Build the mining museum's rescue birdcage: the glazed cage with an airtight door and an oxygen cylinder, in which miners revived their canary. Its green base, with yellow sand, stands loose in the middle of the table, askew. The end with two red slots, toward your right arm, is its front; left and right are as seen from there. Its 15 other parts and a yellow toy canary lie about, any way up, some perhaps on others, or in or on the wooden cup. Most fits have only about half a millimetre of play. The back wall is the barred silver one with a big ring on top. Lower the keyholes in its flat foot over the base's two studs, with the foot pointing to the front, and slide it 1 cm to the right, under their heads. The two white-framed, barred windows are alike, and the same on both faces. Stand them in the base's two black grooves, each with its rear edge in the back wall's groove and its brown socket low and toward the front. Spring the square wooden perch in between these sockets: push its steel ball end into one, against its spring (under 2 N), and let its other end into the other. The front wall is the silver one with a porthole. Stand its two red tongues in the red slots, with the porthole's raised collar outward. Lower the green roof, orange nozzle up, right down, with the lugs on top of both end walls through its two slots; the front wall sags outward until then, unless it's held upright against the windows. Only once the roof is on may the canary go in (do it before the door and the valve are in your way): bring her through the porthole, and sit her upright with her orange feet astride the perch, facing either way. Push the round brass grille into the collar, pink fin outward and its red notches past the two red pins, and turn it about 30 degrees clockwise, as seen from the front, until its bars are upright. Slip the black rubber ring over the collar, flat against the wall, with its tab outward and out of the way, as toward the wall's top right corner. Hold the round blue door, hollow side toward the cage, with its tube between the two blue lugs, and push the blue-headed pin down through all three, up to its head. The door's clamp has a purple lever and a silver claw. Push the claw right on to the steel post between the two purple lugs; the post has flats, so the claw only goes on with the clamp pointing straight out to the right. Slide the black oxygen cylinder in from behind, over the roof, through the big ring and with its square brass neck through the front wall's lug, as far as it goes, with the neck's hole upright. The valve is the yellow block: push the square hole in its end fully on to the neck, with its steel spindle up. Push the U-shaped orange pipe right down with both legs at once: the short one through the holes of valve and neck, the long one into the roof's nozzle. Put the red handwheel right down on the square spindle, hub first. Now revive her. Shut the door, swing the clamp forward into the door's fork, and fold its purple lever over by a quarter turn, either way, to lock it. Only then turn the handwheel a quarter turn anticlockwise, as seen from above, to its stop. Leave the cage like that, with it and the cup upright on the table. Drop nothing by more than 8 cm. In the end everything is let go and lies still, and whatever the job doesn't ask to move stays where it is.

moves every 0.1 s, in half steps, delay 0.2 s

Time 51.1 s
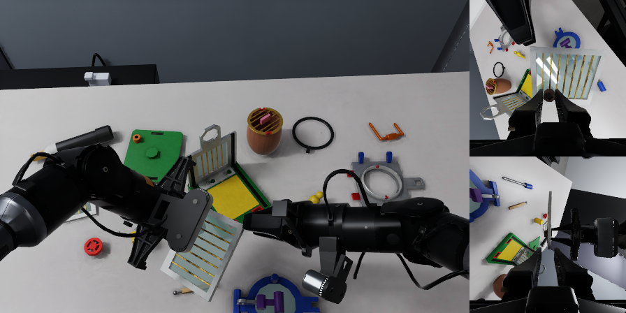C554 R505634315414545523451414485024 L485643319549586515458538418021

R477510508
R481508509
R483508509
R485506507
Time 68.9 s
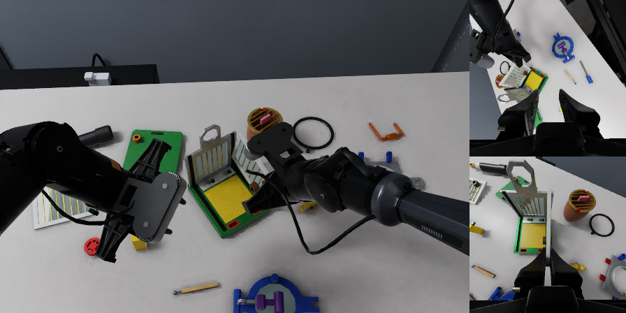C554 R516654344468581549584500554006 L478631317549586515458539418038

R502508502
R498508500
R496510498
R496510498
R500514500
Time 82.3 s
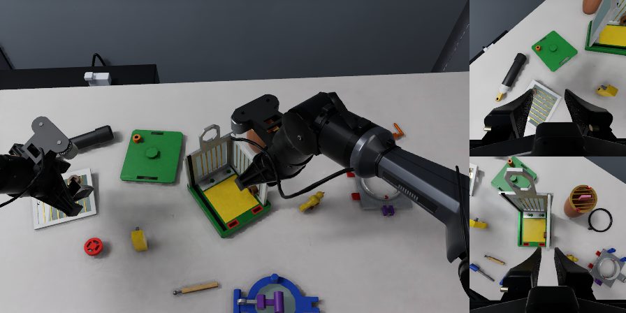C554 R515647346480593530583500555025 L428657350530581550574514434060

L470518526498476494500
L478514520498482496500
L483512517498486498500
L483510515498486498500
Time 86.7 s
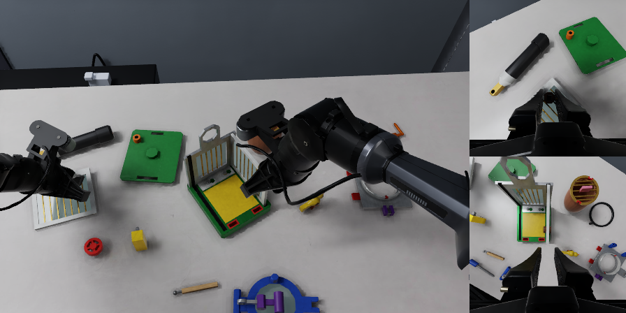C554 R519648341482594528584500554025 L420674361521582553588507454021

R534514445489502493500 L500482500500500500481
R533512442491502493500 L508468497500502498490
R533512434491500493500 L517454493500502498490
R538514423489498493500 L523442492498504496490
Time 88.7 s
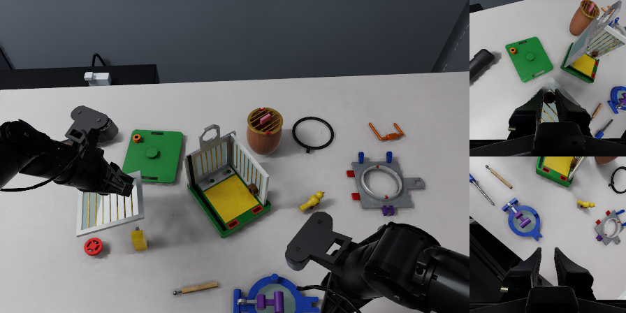C554 R539650299492596526565485575025 L451655347542584534582481447020

R488488503516482499500 L559482461487504487490
R486486503516482499500 L559484461487504487490
R482484503518480499500 L565484459485504485490
R478480504520476498500 L578484452483506483490
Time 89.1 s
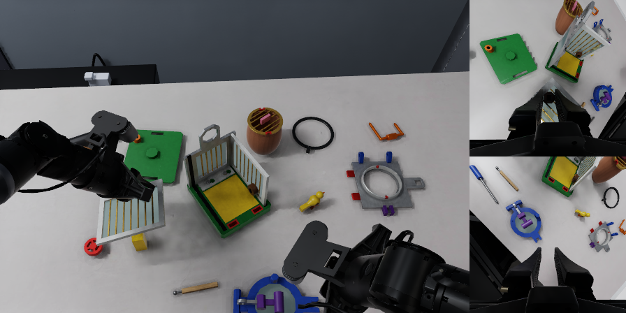C554 R537648299490594533556477580025 L462653342548583527579472446020

R482484505516482499500 L557484460487504485490
R480484504516482499500 L557484458487504485490
R476482504518480499500 L564484457485504485490
R474478504520476498500 L578482452483506483490
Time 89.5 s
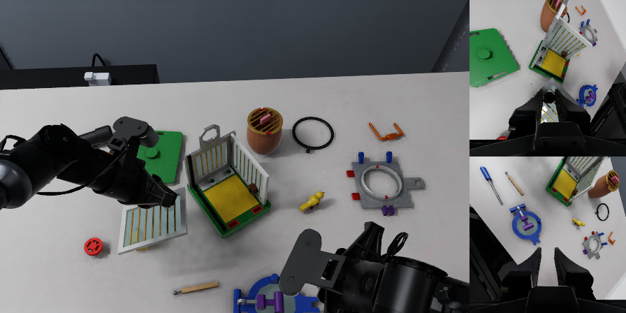C554 R534645299486591540546470583025 L472652337555581520575463446020

R480484504516482499500 L559486461485506487490
R478482504516482499500 L557486460485506487490
R474480504518480499500 L564486457483506485490
R470478504520476498500 L576484452481506482490
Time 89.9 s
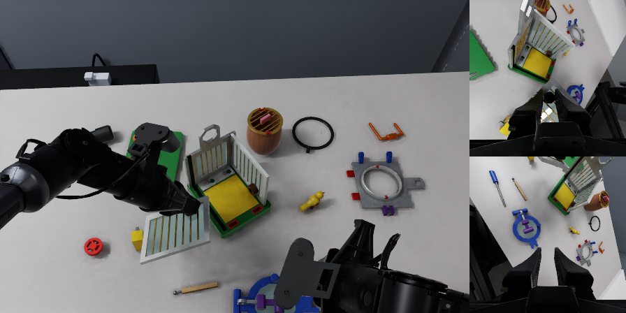C554 R531642299483587546536462585025 L483650332561578514571455446020

R474482504516482499500 L557486462485504487490
R468478503520478500500 L557486464485504487490
R458472503524470498500 L559484463483504487490
R450468502530464496500 L546486472487504489490
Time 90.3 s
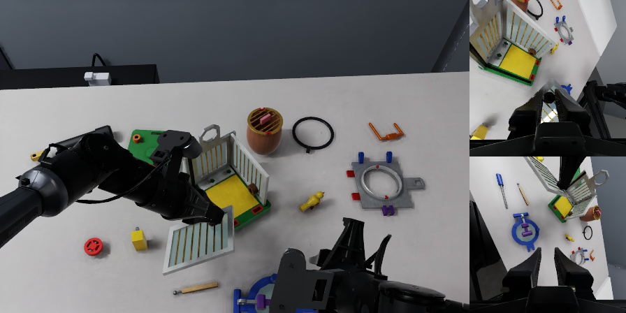C554 R528640300479584551526455585025 L493649326566575507566446447020

R446468500533462495500 L528486482491502493490
R446470500535462491500 L511490491494502496490
R446476500533462489500 L504492494
R448484498533464487500 L502492494
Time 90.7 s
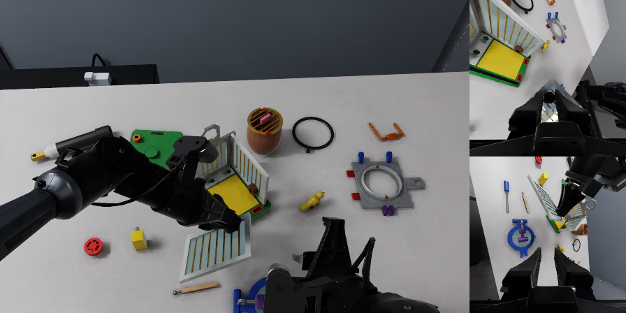C554 R522636300471576558508442581025 L499648323569572503563441449021

R446488496533464485500 L502492494
R450494496534464481500 L502494496
R456500497530468480500 L500496498
R466504497521476486500
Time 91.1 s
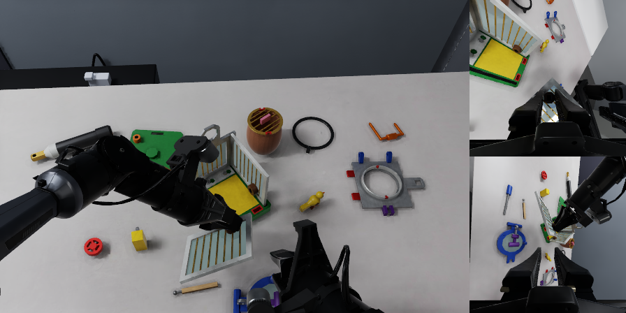C554 R514632299464567564488428568025 L500647322570572501562440449021

R472510496519478483500
R476512496519480483500
R476514496520480481500
R480512496517484485500
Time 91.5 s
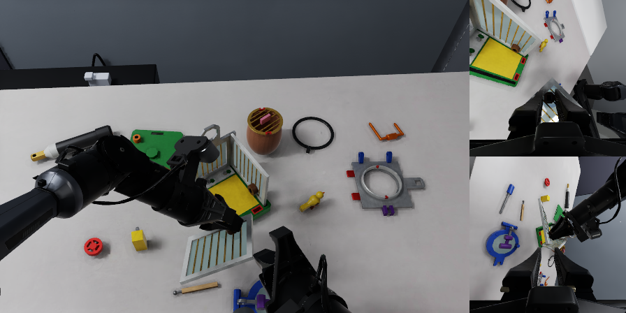C554 R510632299460562567475422557025 L500647322570571501562440450021

R480514496517484485500
R480516496517482483500
R484516497513486487500
R488512497509490491500
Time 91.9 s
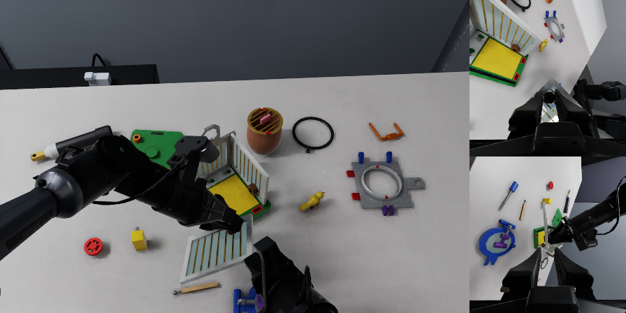C554 R507633299458559569464420547025 L500647322570571501562440450021

R490508497504494494500
R490508497502496496500
R492508497
R492508497
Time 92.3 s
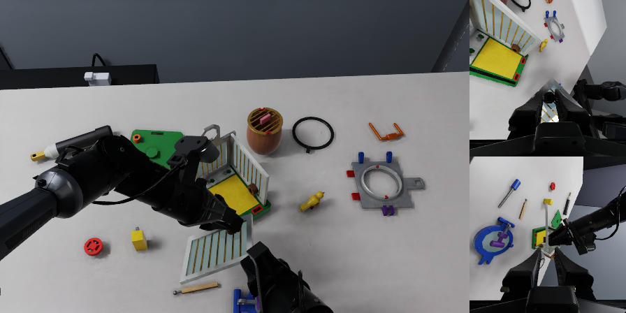C554 R506634299458558569460419543025 L500647322570571501562440450021

R494504498
R496502498
hold
hold
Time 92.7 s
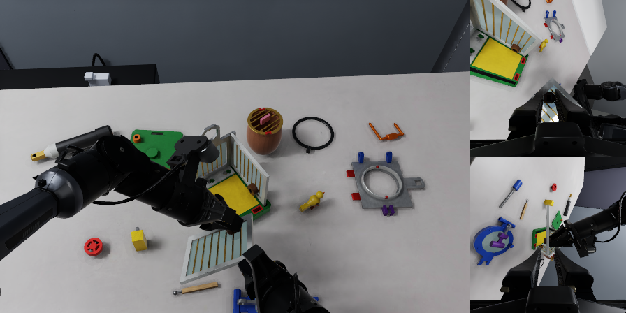C554 R506634298458558569458420542025 L500647322570571501562440450021

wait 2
R495506510
R488512519
R484516525
R484516527498500500500
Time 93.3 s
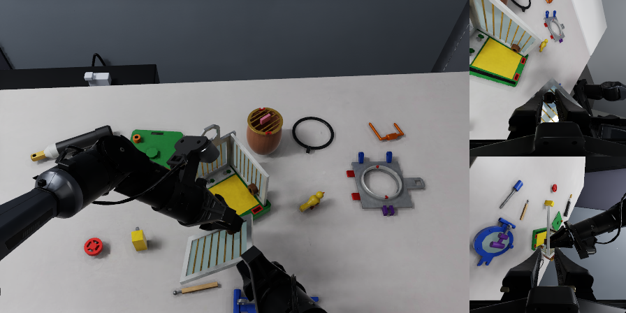C554 R505635298457558569457420541025 L500647322570571501562440450021

R486512525
R486508523
R488506519
R491506517
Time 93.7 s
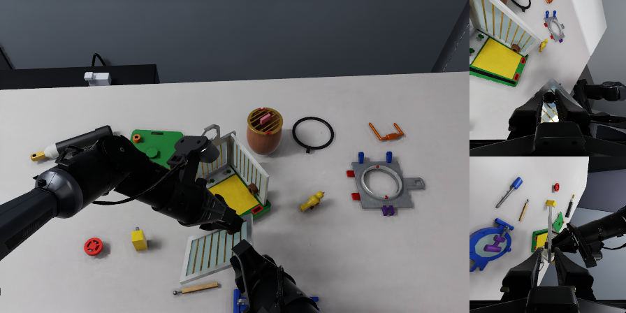C554 R503639302458560568455421541025 L500647322570571501562440450021

R493504515
R493504515
R493504517
R493500513
